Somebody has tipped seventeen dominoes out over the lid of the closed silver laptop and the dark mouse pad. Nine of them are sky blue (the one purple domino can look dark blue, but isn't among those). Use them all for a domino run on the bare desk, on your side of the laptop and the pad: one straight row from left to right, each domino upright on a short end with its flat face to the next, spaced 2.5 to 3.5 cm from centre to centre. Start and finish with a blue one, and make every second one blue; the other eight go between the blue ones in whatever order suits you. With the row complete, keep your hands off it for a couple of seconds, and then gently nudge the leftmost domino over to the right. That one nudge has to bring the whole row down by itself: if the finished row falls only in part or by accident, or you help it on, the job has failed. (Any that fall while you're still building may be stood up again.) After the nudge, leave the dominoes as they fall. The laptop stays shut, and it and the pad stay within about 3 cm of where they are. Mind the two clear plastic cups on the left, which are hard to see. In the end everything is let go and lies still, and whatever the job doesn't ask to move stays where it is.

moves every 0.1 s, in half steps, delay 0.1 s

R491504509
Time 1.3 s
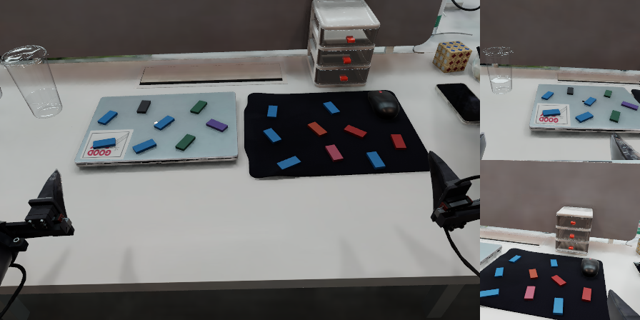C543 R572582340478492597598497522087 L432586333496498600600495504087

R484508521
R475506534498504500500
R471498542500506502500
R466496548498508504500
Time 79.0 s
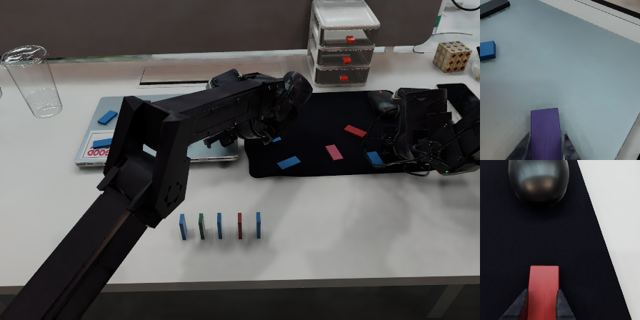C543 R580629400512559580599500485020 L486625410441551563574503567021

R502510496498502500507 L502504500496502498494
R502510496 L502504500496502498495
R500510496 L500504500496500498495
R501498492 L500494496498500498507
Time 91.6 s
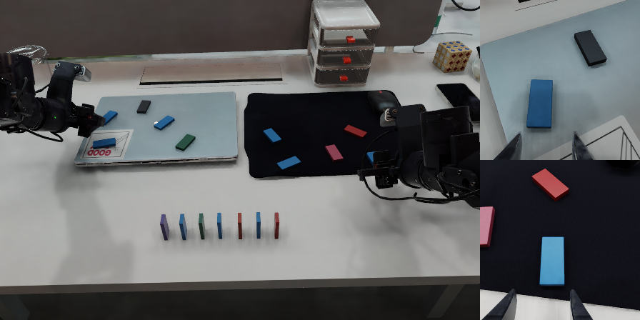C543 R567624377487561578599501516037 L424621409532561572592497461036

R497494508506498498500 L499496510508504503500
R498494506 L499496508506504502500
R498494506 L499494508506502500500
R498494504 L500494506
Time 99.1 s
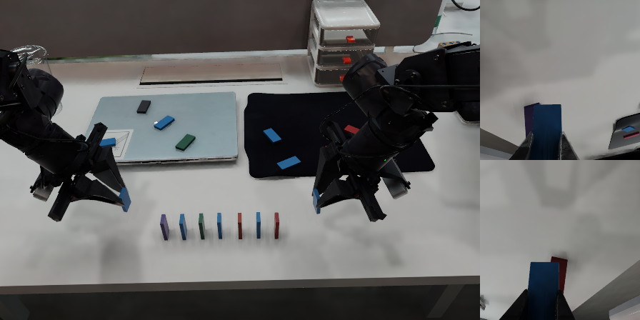C543 R528616345450586501514510401020 L455616347553585504512487598020

R484514493487512511490 L518514477482488493490
R484516493487512509490 L518516477484488493490
R489516491487510507490 L516516477484490493490
R488512493489508507490 L513514481486490493490
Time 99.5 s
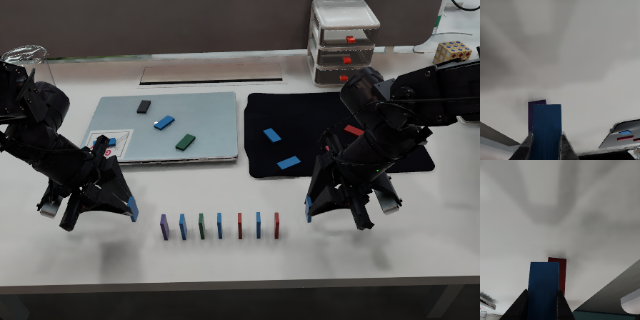C543 R526618344446584500508505400020 L457618346556583503506492600020

R490512493489506507490 L511514483486492495490
R490512493490506505490 L511516483486494495490
R494508494494504504490 L509512485490496497490
R494508494494504504490 L509512487490496497490
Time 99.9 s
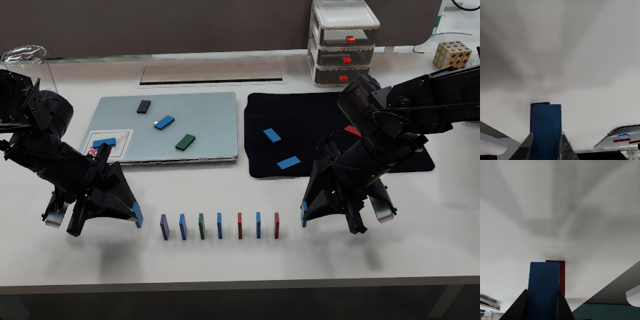C543 R525620344443582499504501400020 L459621345558581502502496600020

R492510493494504506490 L511514487490496495490
R494508494494502504490 L509512487490496497490
R496506494 L507508486492498497490
R496504496496502502490 L505506488492498499490
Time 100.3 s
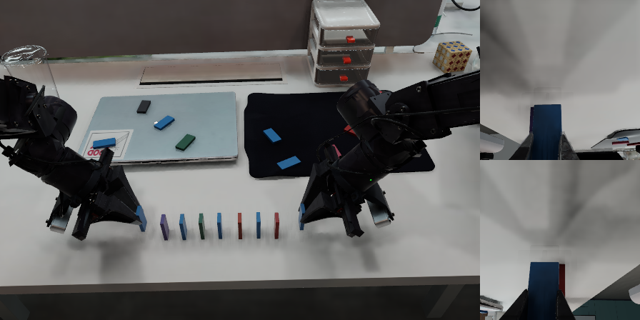C543 R524622344442581499502500400020 L460622345559581502500497600020

R496502496 L503506486492498499490
R496502494 L503504486492500499490
R498502494 L503504486494500500490
R498500494 L503502486
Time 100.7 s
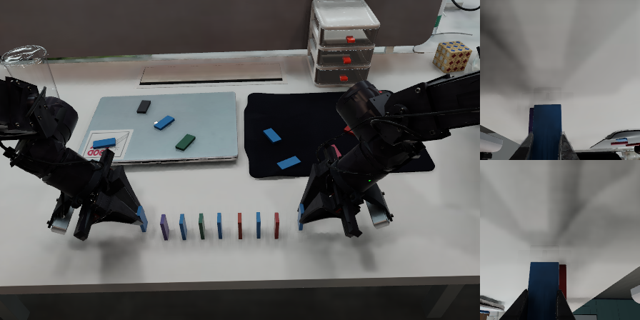C543 R524622344442581499502500400020 L460622345559580502499498600020

R498500494 L503502486
R498502494 L503502486
R498500494 L503502488
R498500494 L503502488
R500502494 L503502488
R500502494 L503500488
R500502494 L503500488
R498500494 L501502488
R498500494 L501500488
R500502494 L503500488
R500502496 L503502490
R500500496 L501500490
R500500496 L501500490
L501500490
L503500490
L503500490
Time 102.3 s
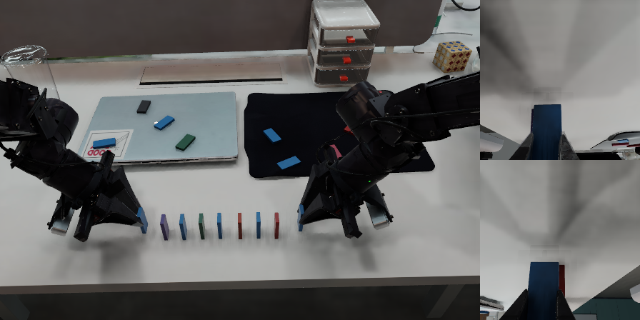C543 R524622344442581498502499400020 L460623344559580501499499600020

R500500496 L501500492
L501500492
L500500494
L500500494
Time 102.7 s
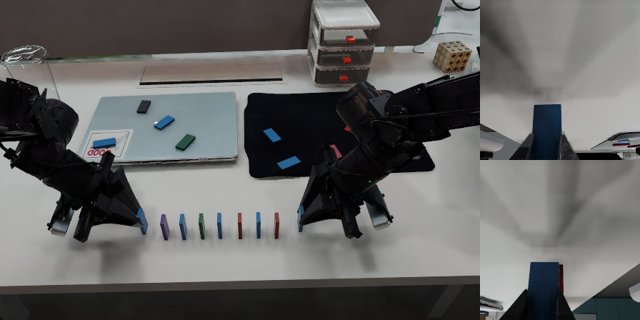C543 R524622343441581498502498400020 L460623344559580501499499600020

L502500494
L502500494
R496504500 L503504492
R492510497 L507508492
R492508497 L506506494
R492508499 L504506496
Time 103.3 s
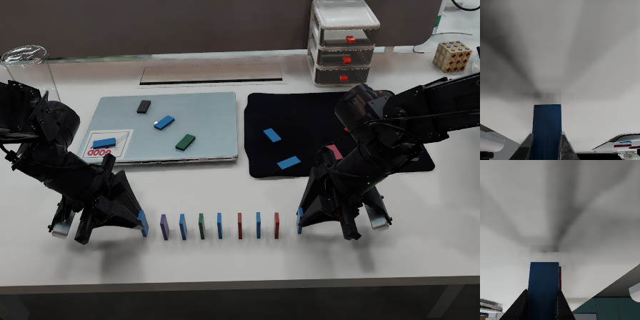C543 R523623343441581497502498400020 L460623344559580501499500600020

R492508501 L504508494
R494510500 L505510492
R496508500 L504508494
R496506502 L504504496
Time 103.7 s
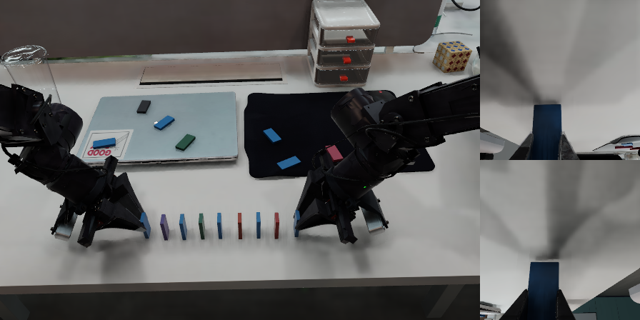C543 R522624342441581497502497400020 L461625343559580501499499600020

R496504502 L502502496
R498502502 L502504494
L500504494
L500502496
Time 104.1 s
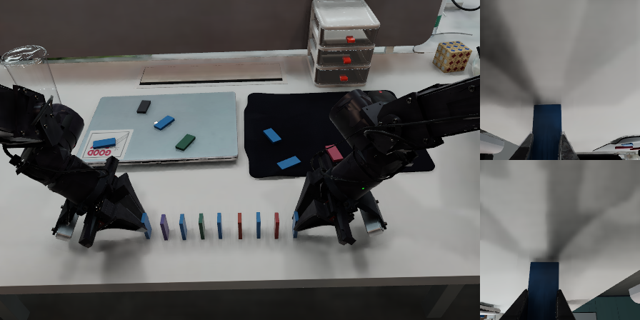C543 R522624342441581497502497400020 L461625343559580501499499600020

L500502496
L500502496
L500502496
L502502496
L502502496
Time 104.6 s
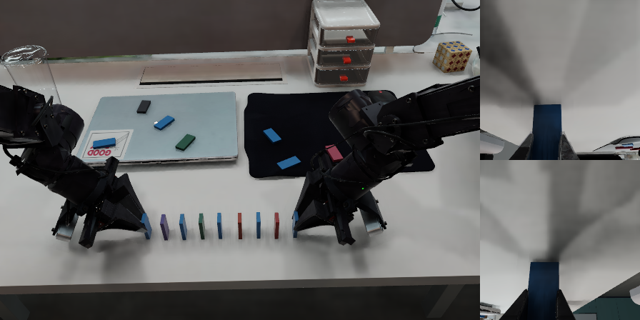C543 R522624343441581498502498400020 L461625343559580501499500600020

L500502496
L500502496
L500502496
L500502496
L500502496
L500502496
hold
R500500500500500500518 L500500496498500500518
R500500500500500500518 L500500498498500500518
R500500500500500500514 L500500498500500500514
hold
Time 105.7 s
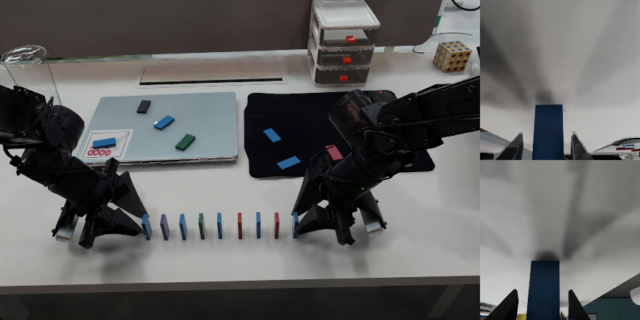C543 R522624343441581498502498400036 L461625342560580500499501600036

hold
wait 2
R506494502 L498492504
R510486503502498500500 L494488504502502500500
R518476503506492496500 L490480501508508505500
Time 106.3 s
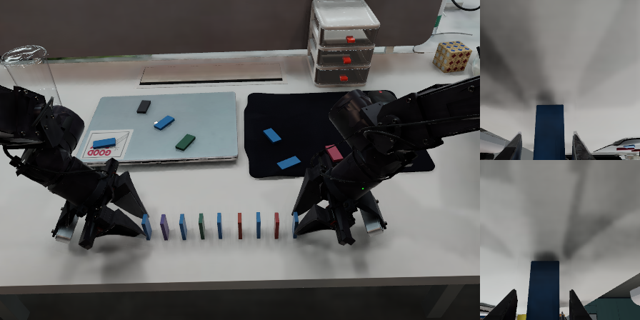C543 R523624343442581497502498400036 L461624343559580500500500600036

R522466506513486493500 L486474501513514509500
R527464510521480488500 L482472505521520516500
R531466512527474484500 L479472506525526518500
R535468519529472482500 L479472510529530520500
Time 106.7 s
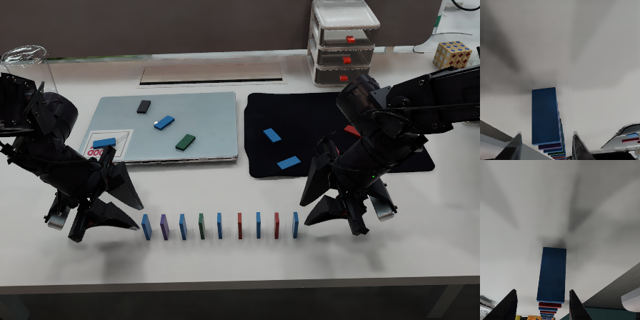C543 R527618345448586502515511402036 L458618344553584504513487598036

R538470523530470480500 L481472515529530520500
R540472527530470480508 L485472519529530520500
R538476527530470480508 L486474521528530522500
R538478531530470480508 L490476527530532522500
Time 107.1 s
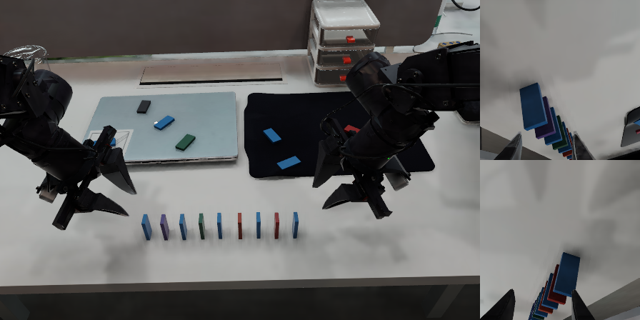C543 R533614349457590508532523408043 L456614347546588510530474592036

R538480533530470480500 L492478531530532522500
R537482537531468482506 L493480536533530520500
R535484539531468482500 L495482540533530520500
R535484541532470480506 L499484542532530522500
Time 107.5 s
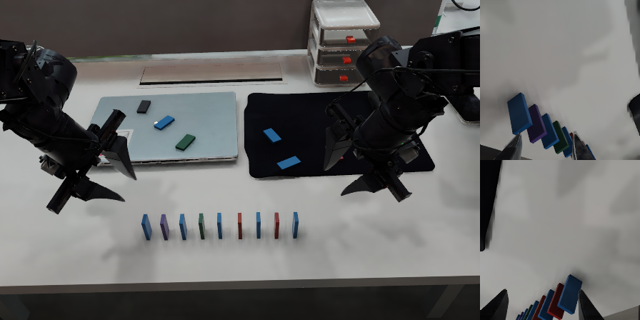C543 R540612355464592516551533421049 L456610352539590518549463579036

R533484545532470480500 L501486544532530522500
R533486547534470480500 L503488544532530522500
R531488546533470482500 L503490546535530521500
R530492548533470482500 L504492548535530521500
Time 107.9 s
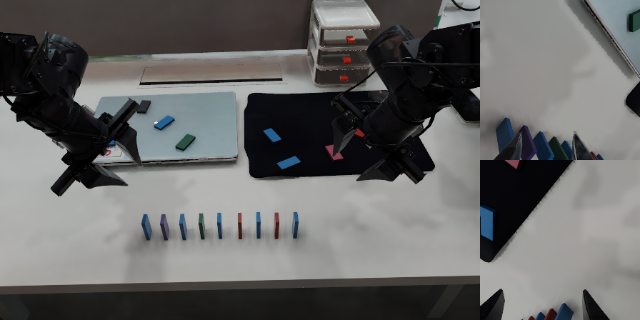C543 R546611364471591528570540440053 L458608359532590529569457558036

R531494546532470480500 L504494548534530523500
R530494548534468480500 L507498547532530522500
R528498548532468480500 L507502545532530522500
R528500550532470480500 L507502545534530523500
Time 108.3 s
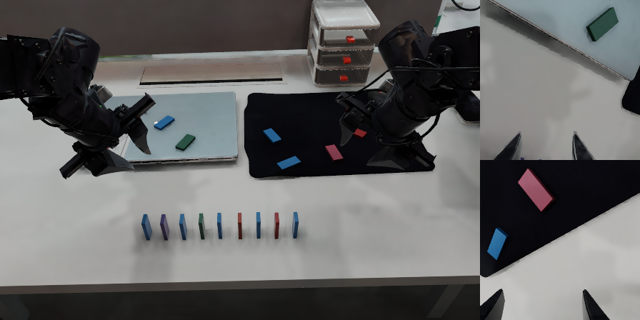C543 R552611372475588540583541462053 L460609366529587540583457535036

R528500550534470480500 L509500547535530521500
R526502550534470480500 L508502549535530521500
R524502552534470480500 L509504547534530523500
R524502552534470480500 L511504547534530523500
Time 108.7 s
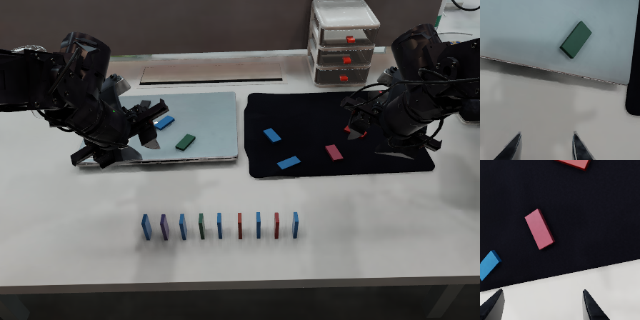C543 R556613379476584549591537482053 L461610372528582549591461513036

R522502552534470480500 L513502547535528521500
R520504552534470480500 L511504547537528521500
R518504551534468480500 L511506545537530521500
R516506551533468482500 L511506545536530523500
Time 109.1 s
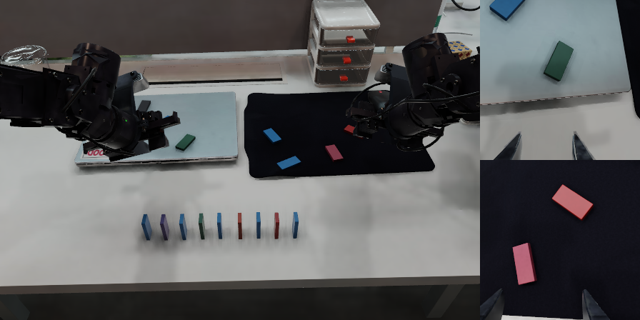C543 R561616389476576561597525507053 L464613379530575560595473487036

R514506551533468482500 L515506545537530521500
R511508547533470482500 L515506541535528519500
R509506543531472484500 L513506537533526516500
R504498528521482490500 L508498525523516512500
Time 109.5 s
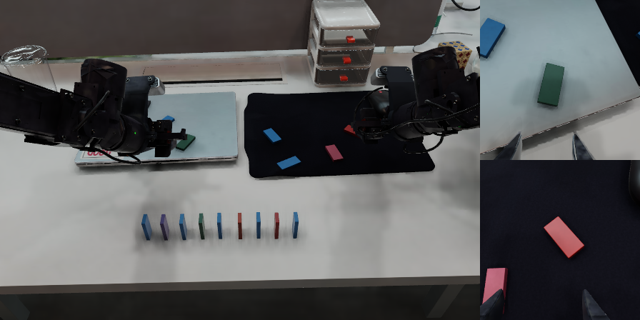C543 R563619396472568568596513526053 L466616384533567566594486468036

R502498524519484491500 L506498523519514509500
R500502524519486493500 L506500523519514509500
R503504520515488493500 L505504518515512509500
R503500518512490495500 L505500516514508507500
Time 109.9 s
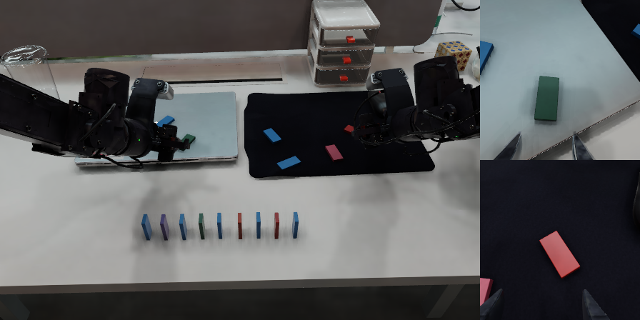C543 R564621398470565570594507534053 L467618386535564568591492460036

R501500516512490495500 L503500516514508505500
R499500516512490497500 L503502516514508505500
R497500516512492497500 L503502514514506505500
R497502514510492497500 L501500514512504505500
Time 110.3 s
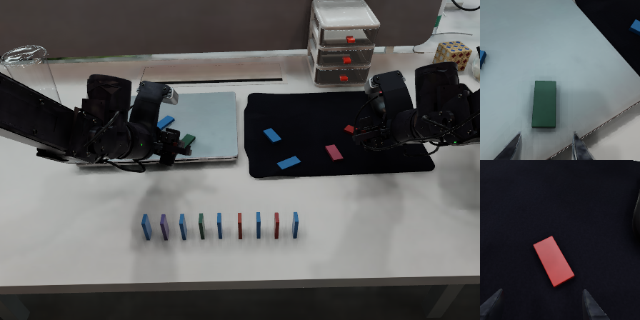C543 R564623401468562572592503538053 L468620387537562570589497455036

R499500510508494497500 L501498514510504505500
R499496508506496498500 L501496512508502503500
R500492506506498500500 L501492510508502503500
R500492506 L499490510506500500500
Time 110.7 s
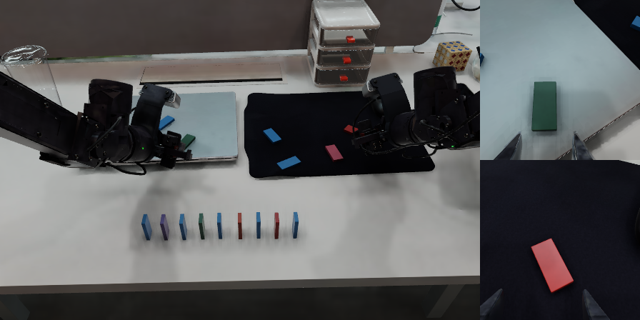C543 R564624401468561572592501540053 L469620388537561570589499454036

R500492506 L499492508
R500492506 L499492508
R500492504 L499492508
R500492504 L499492508
R500492504 L499492508
R500492504 L499494508
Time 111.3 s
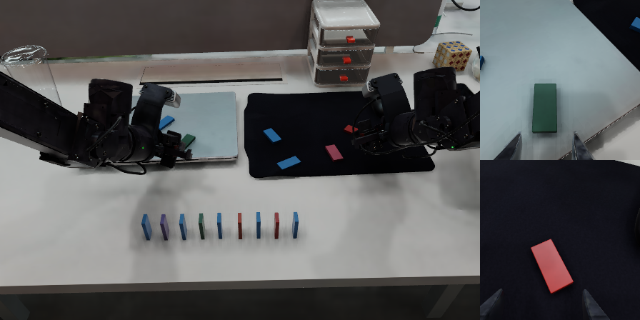C543 R564624401468561573592501540053 L469620388537560570589499454036

R500492504 L498496506
R500494504 L498498504
R500496502
R500496502
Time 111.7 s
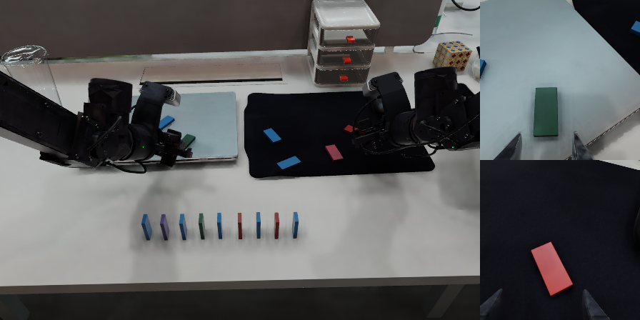C543 R564624402467560573591501540053 L469620389537560571589500454036

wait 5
R495508512 L503508508
R490518521500498500500 L507518517
R486526525 L511524519
R484528525 L513524519
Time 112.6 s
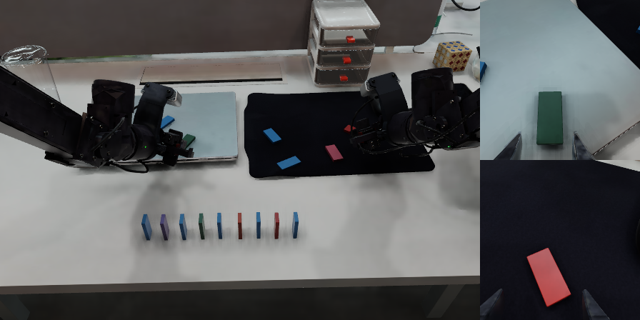C543 R563626405467560573591501541053 L469623392537560571589500454036

R486522523 L513518517
R491518519502498500500 L509514515
R493510514 L507508509
R495506508 L506506502
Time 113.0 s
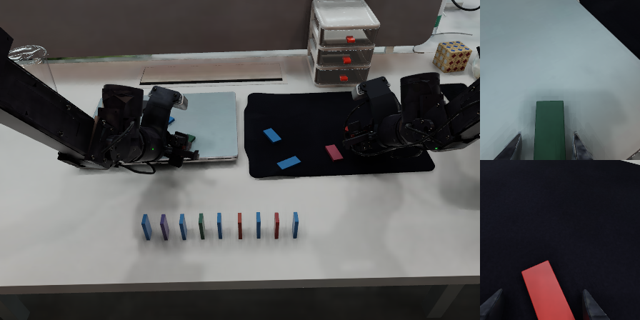C543 R561630409466559573591501542053 L471625395537559572589501454036

R496506502498500500495 L504506498500498500495
R496506500498500500495 L502506498498498500495
R498506498498500498494 L502506496498500500494
R498506498498500498494 L502506494498500500494
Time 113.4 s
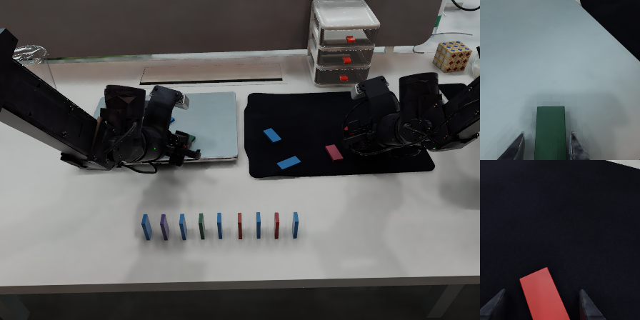C543 R560630409465559573591501542047 L471625395536558573589502455030

R498506498498500500494 L502506494498500500494
R500506498498500500494 L502506494498500500494
R500506498498500500494 L504506494496500500494
R500506498498502500494 L504506494496500500494
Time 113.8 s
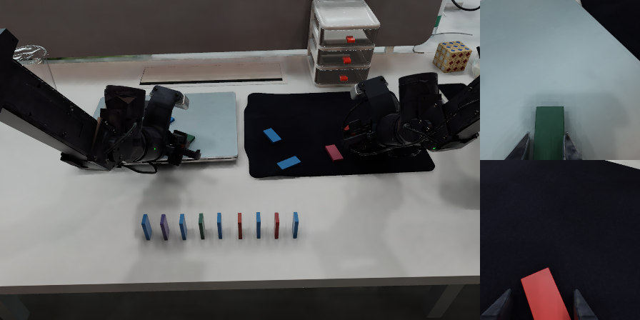C543 R560630409465559573590501543039 L471625395536558573589502455022

R500506498498502500494 L502506496496500500494
R500506498498502498494 L500506496496500500494
R500506498498502498494 L500506496496500500495
R500506498498500500494 L500506494498500500495
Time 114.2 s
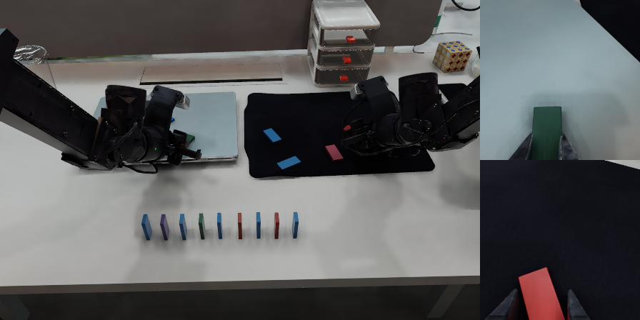C543 R560630409465559573590501543030 L471625395536558573589502455020

R502506498498500500494 L500506494498500500507
R502506498498502500494 L500506496
R500506498498502500494 L500506496
R500506498498502498494 L500506496
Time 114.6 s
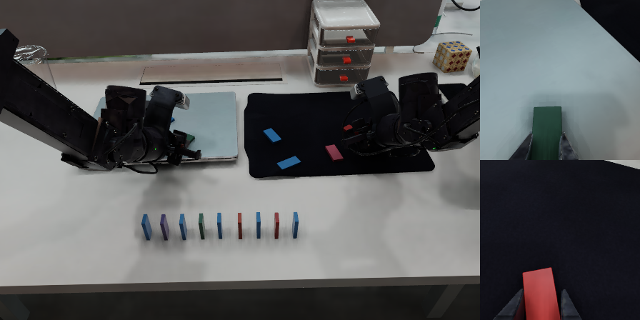C543 R560630409465559573590501543022 L471625395536558573589502455020

R500506498498502498494 L500506496
R500506498498500500494 L502506496
R502506498498502500494 L500506496
R500506498498500500495 L500506496
